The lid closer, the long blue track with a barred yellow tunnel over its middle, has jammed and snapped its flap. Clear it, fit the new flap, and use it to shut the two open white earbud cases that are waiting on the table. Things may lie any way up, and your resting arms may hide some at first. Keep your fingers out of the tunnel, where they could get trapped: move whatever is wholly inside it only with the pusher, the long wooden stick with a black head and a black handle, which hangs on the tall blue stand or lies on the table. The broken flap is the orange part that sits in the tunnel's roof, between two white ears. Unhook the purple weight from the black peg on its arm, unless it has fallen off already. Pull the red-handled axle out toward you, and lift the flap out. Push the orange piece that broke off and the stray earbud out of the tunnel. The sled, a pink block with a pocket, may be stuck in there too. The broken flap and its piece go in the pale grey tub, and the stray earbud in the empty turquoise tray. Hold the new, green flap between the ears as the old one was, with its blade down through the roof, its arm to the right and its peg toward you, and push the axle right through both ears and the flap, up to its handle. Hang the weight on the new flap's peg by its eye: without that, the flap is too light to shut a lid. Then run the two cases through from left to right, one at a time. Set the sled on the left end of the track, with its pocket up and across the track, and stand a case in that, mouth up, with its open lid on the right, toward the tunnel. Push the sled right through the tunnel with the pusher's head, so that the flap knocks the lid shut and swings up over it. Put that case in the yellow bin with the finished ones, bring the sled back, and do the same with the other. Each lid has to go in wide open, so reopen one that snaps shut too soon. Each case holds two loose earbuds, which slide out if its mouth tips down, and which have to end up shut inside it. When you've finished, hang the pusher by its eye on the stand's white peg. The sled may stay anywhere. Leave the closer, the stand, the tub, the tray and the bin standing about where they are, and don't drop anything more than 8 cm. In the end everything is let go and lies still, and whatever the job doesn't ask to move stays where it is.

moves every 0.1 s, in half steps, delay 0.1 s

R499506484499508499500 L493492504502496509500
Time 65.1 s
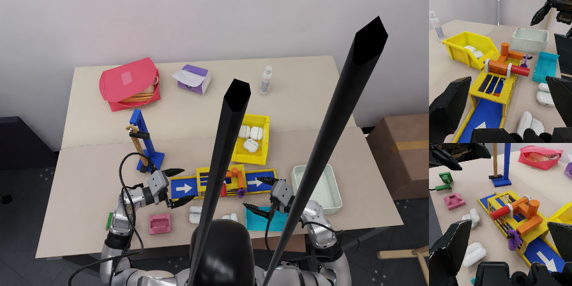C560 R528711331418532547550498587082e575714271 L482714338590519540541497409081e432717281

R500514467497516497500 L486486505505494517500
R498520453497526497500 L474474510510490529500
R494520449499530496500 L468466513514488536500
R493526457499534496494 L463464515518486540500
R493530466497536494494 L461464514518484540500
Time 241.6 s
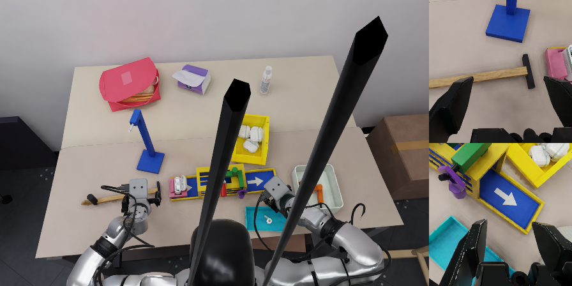C560 R543729338472572563577478559047e579677281 L442737341490567574599507508077e422700271

R498506507498528513500 L409486499498496507500
R497506506497528514500 L407484496497496508500
R497506506497528514500 L408482498498494507483
R497506506497530514500 L407482496497494506483
R498506507498530513500 L408482495497492506490
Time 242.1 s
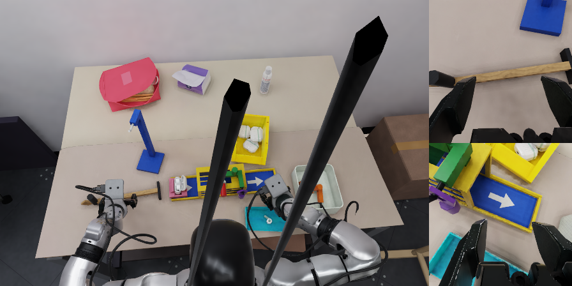C560 R542730340480570568590486542047e579678283 L425736339487570570599509509066e420694266

R498506507498528513500 L410488494499490501481
R498506507498524513500 L420496493500490494481
R497504506498520510500 L430500492500490494489
R498504504500518508500 L439500493502490496500
R499502501500512506500 L456498494500492500500
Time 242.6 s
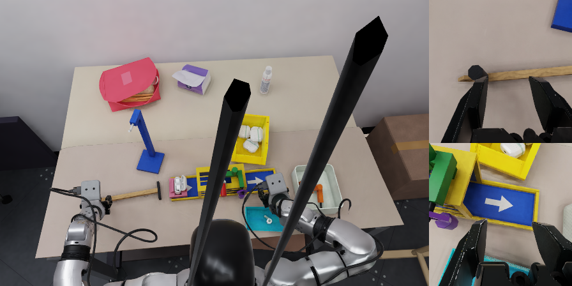C560 R542731342487570570597494524047e578680286 L410736338487572568599505514043e420691265

R499502501500510506500 L463506493501494499500
R496502501498508504500 L471510492500496497500
R496502501498508504500 L470510495503494497500
R497500500500506503500e501514501 L473512492
R497500503501506504500e501514499 L476510495500496497500
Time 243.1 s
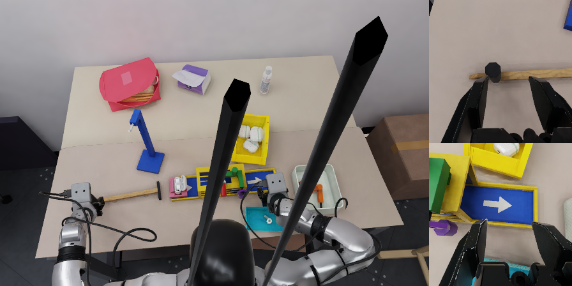C560 R542732342491570570599497516047e578681287 L405738337487571569599502517043e420692265

R493492507503504503500 L478508493500496497500
R491486511506504503500 L476510492
R496494504 L480508494500496500500
R496494504 L485506495
R497496503 L489502497
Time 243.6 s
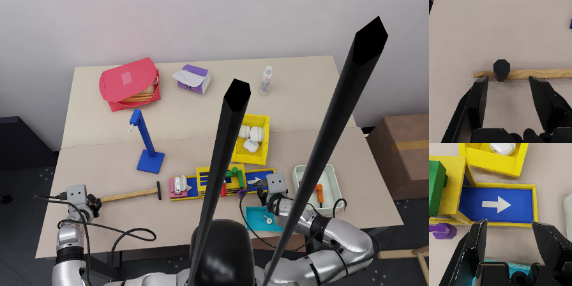C560 R542732342493570571599498512047e578683287 L402740336488571569598499518043e420693265

R496496501 L490500495
R496496501 L490498495
R496498501 L492498497
L492496500
L494496500
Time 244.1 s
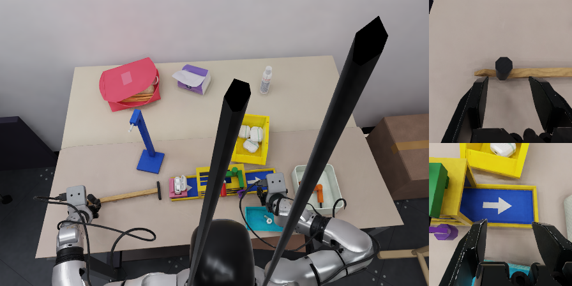C560 R542732342492570571599499512047e578683287 L402740336488571569598499519043e420693265

L496496501
hold
hold
hold
hold
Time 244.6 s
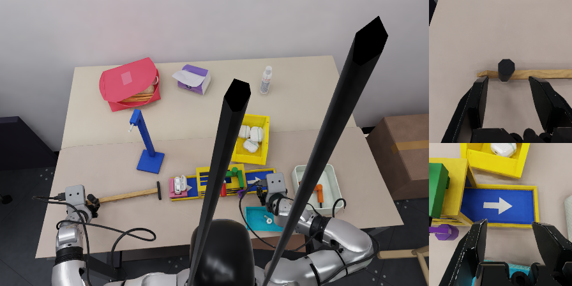C560 R542732342492570571599499512047e578683288 L401740336487571569598499519043e420693265

L497514508
L494528517499498499500
L492538518
L493546510493498498500
L496534504494500500500
L499524499
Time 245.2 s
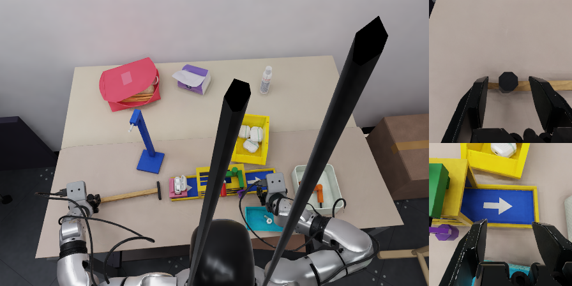C560 R542732342492570571599499512047e578683288 L400743341487570570598499520043e421697270

L500514497497500500486
L503508500499500499486
L506506500499502499492
L506506500
L506506500
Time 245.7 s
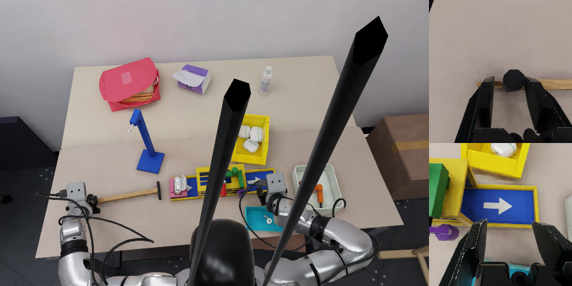C560 R542732342492570571599499512047e578683288 L399745340486571569598500520030e421698270

L503504500
L503502500500500500479
L503500500500500500479
L503500500501500499490
L500500500501500499490
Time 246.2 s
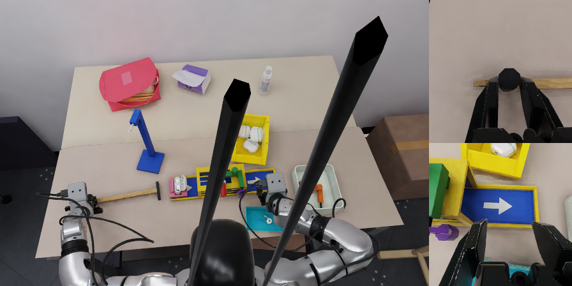C560 R542732342492570571599499512047e578683288 L399745340487571569598499520019e421698271

L500500500500500500490
hold
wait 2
L500478500
L500456500
L513452518501506501490
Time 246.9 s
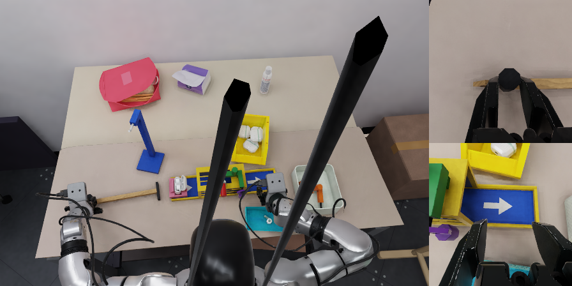C560 R542732342492570571599499512047e578683288 L399744340486572568598500520019e421697271

L527460535503514503490
L534480537501516504490
L533498527497516506490
L533506515496510504490
L535504508497506503490
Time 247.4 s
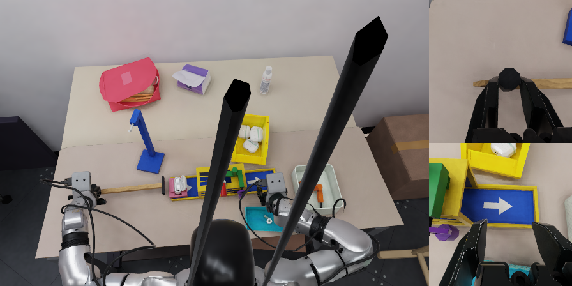C560 R542732342492570571599499512047e578683288 L405738346491571570599501512019e421695274

L523502501
L524498505
L522494507
L525494507
L521494505
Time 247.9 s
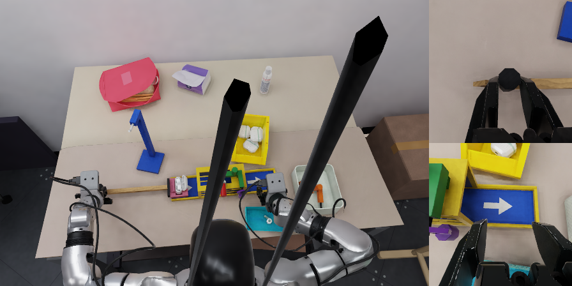C560 R542732342492570571599499512047e578683288 L409739346490572568599504511019e421696274

L518494505
L518496505
L522496507
L524496505
L518494505
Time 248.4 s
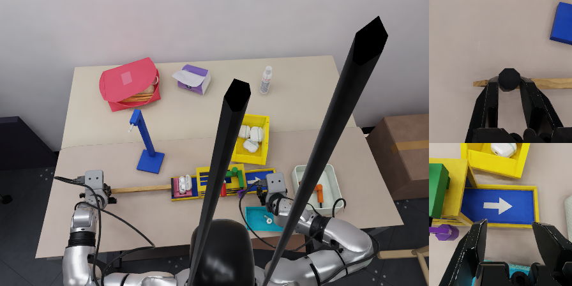C560 R542732342492570571599499512047e578683288 L412739347490572569599504511020e421696274

L513494505
L507496505
L507494505
L507494505
L507494505
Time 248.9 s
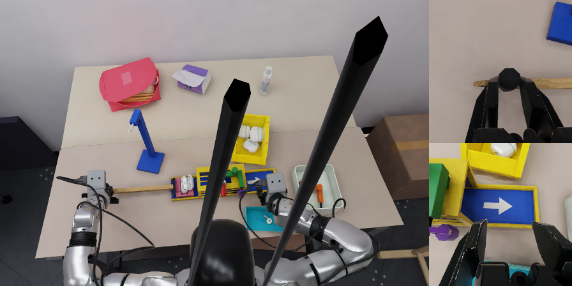C560 R542732342492570571599499512047e578683288 L414739347490572568599504511020e421697274

L504496504
L503496503
hold
hold
hold
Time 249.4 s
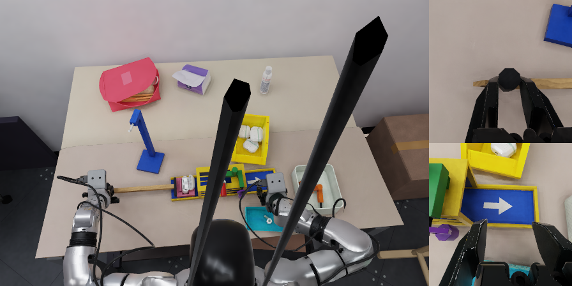C560 R542732342492570571599499512047e578683288 L414739347491572569599503510020e421697274

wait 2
L493500501500498503490
L487502501501498504490
L487512498501498507490
L492520497498498507490
L504522496495498507490
L516520496497500506490
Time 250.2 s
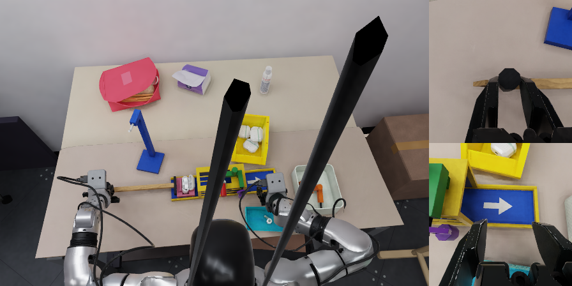C560 R542732342492570571599499512047e578683288 L414739348490570571599503510020e421698274

L531514498
L544510500
L551508499
L554506499
L554506499
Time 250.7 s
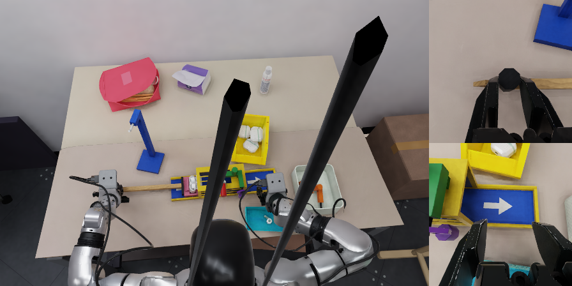C560 R542732342492570571599499512047e578683288 L421740349488570571599506510019e422700274

L555506501
L557506499
L558508501
L565508500
L571508500
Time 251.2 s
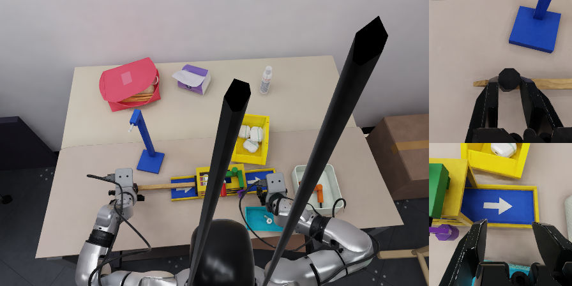C560 R542732342492570571599499512047e578683288 L433740350488570571599506511020e424705277

L576508500
L576508500
L581510499
L581510499e544542536
L584512499e548544537
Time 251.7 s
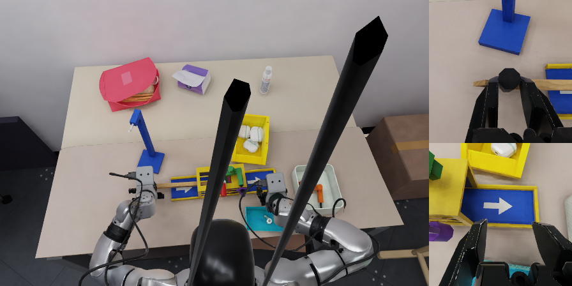C560 R542732342492570571599499512047e578683288 L448740351487569571599507512020e430711284

L582510500
L572504501497502506490
L575506502
L579508500
L578510499
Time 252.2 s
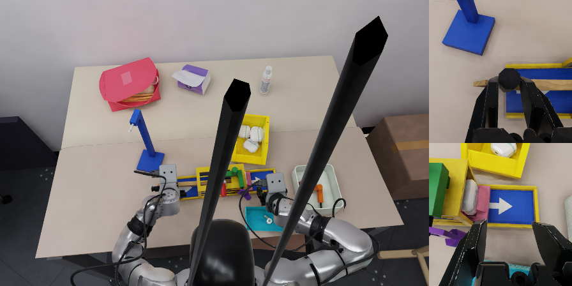C560 R542732342492570571599499512047e578683288 L465740353488570571599506512019e440718292

L576510500
L572508501
L547506500
L523504498
L483504496
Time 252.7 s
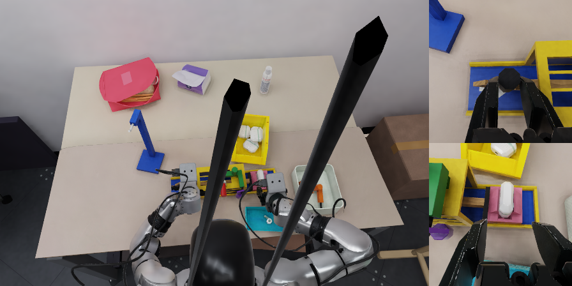C560 R542732342492570571599499512047e578683288 L479741354489571569599504511020e449720296

L458502493
L434502490
L430500489
L428500490
L428500490
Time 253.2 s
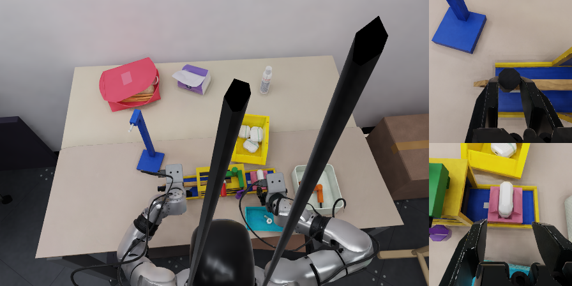C560 R542732342492570571599499512047e578683288 L466741353488570570599506512020e441718292

L428502490
L428500490
L427500491e470488465
L422498493e474488466
L420498495
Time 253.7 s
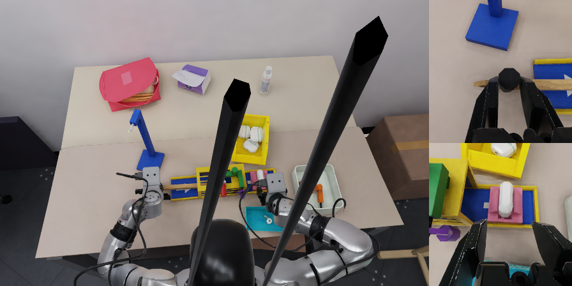C560 R542732342492570571599499512047e578683288 L450741350490571569599505510020e431714284

L415496494
L420492495501500507490
L421486497501502510490
L428462501502504517490
L433444502505506523490
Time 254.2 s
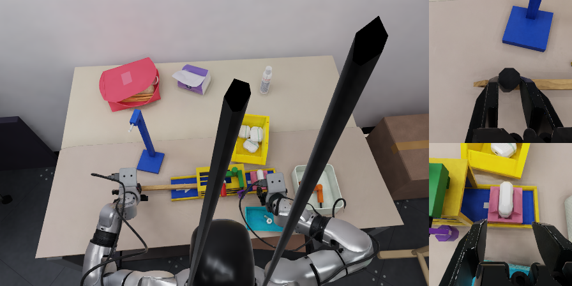C560 R542732342492570571599499512047e578683288 L433739350488570570599508509020e425707278

L446422503506508533490
L456408505507510540490
L471406507508510544490
L477412505507510546490
L489428502505510547490
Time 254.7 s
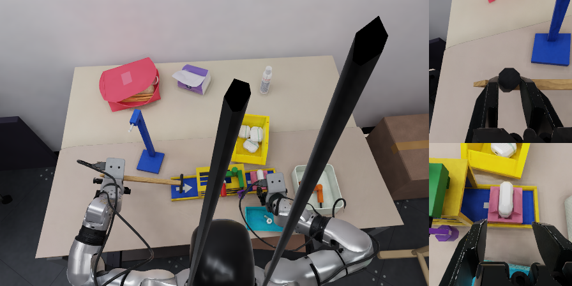C560 R542732342492570571599499512047e578683288 L423719352478560577595532503020e422696278

L491434502505510550490
L500444506505510550490
L500446506505510550490
L505454506505508550490
L508458506506508551490
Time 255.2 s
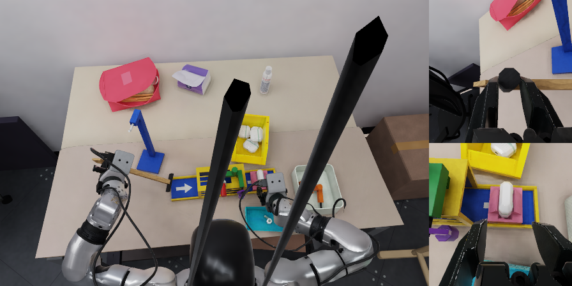C560 R542732342492570571599499512047e578683288 L424704354468545584579561497020e422688280

L517464509506508551490
L519470509506508551490
L522474512506508551490
L525478512506508551490
L529484514507508548490
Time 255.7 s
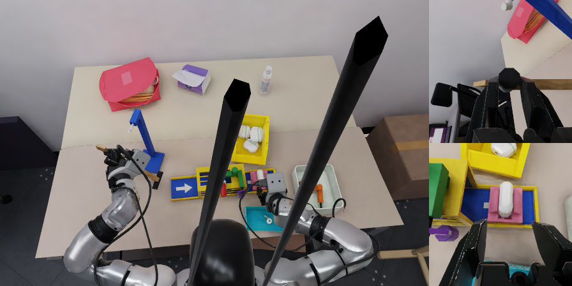C560 R542732342492570571599499512047e578683288 L430694357464527590553585496020e424685284

L531488513508508550490
L532496511508508547490e512490522
L529496511508508544490
L522504509504504534490
L520508506505504528490
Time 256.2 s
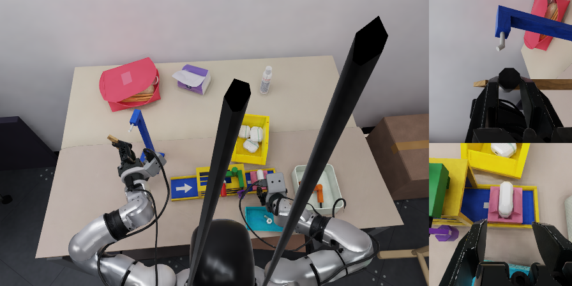C560 R542732342492570571599499512047e578683288 L437691359467510594524597498020e426683289

L515502505506502524490
L514498503508502523490
L513496505508502520490
L506496503506502516490
L508496503505502514490
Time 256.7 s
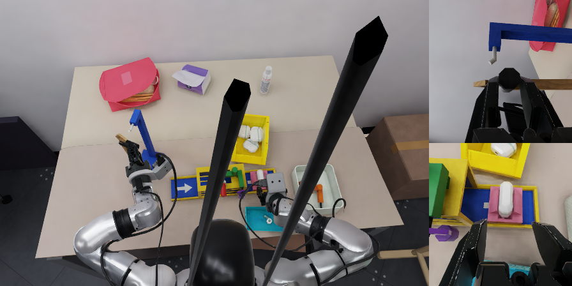C560 R542732342492570571599499512047e578683288 L441692360469504595509600499020e428684292

L511498503506502516490
L511498503508500514490
L504496502507500510490e505490506
L499494501505500506490e503486503
L496502501
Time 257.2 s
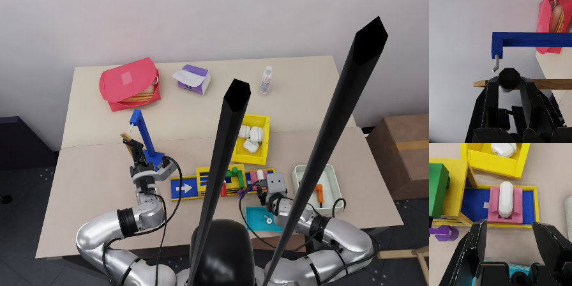C560 R542732342492570571599499512047e578683288 L444692361472499596502600502020e429684294

L494506503
L494498503
L496496501
hold
hold
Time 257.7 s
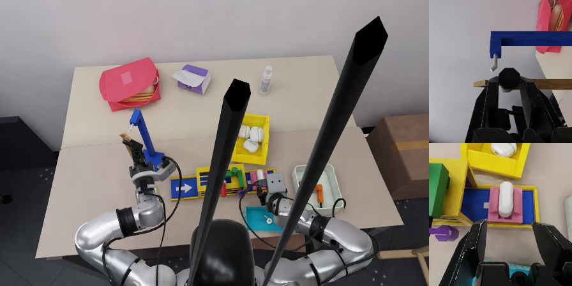C560 R542732342492570571599499512047e578684288 L443692361472498596501600502020e429683293

hold
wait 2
R500512511498504504494 L503502506
R498522521498506507494 L507506510
R497534532498508510500 L508506520
R501540537500510508500 L509506527
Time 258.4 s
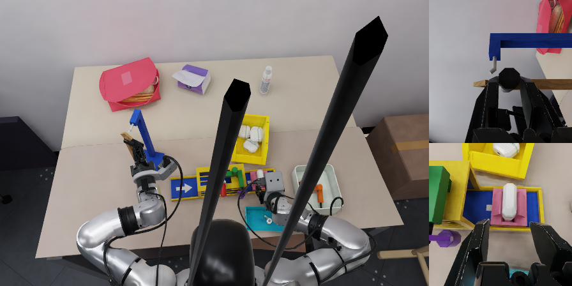C560 R540735345490570571599503511042e577686290 L444693362472498596501600502020e430683295

R503536535500508506500 L503506524
R504530531 L502508520
R506524527 L499506514
R502524526 L504504513
R504516519e496526504 L502504511
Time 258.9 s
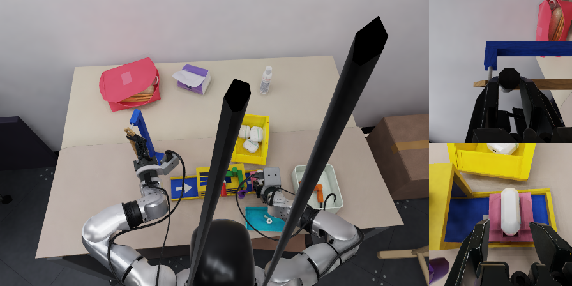C560 R540741351491570570600506507042e575691294 L445694366471498596501600502020e431683297

R504510510e500522497 L502502511e507488507
R502496509503498497489 L502502511e508486506
R501490510504498496489 L502508511
R503494506503500497472 L501512510
R503496503501500499475 L501508507
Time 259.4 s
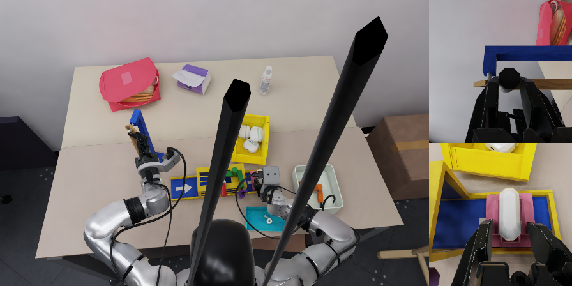C560 R540743353492570571600506506031e574695295 L445695369472498596500600503020e433682299

R500500500500498500483 L501504504
R499502499500498500487 L503504503
R501478499499500499490e506502492 L501504501
R504456499499502499490e509490489 L501504501
R502430517501504499490 L500504500
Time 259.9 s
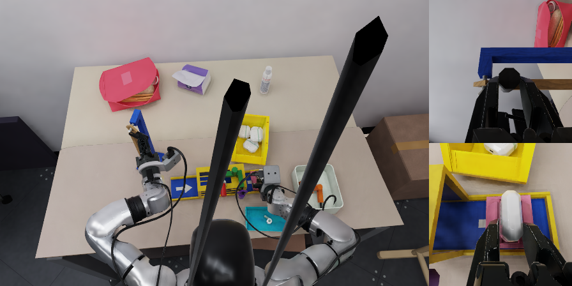C560 R540742353492571570600505507021e574695295 L445696370471498596501600502020e433683299

R501418537503508500490 L501504501
R494434555500508500490
R490450566500510500490 Le503490500
R488456576500512500490 Le503488500
R496466555501510499490 L499506499
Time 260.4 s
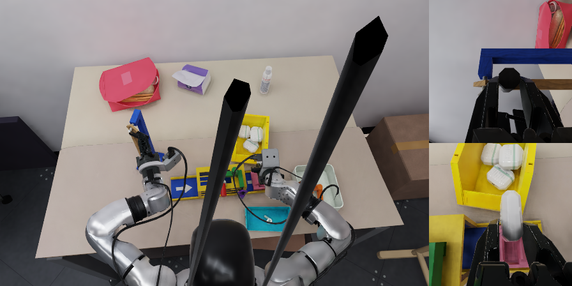C560 R538728364497570572600502503021e569694300 L446696370472497596500600503019e433682299

R494482555499510499490 L496506498
R486488565500510497490e443516544 L497504500
R474492575501510499490e426516552
R490504572502514496490
R499504566504514496490
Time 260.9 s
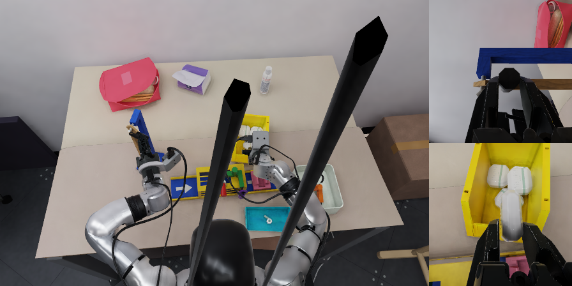C560 R533727376501571570600502497021e559696309 L445697370472498596501600503019e434682299

R495514554502510496490
R500522533503506494490
R502522517504504496490
R500518508
R491516505
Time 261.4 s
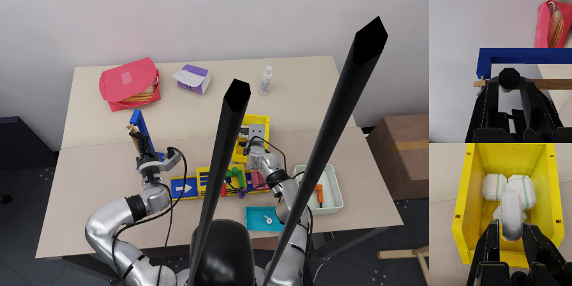C560 R532733383506572569600500491021e548697314 L445697370472498596501600503019e434681299

R493510507 Le504488502
R494502505 Le504488502
R497502506
R496504504
R494506505
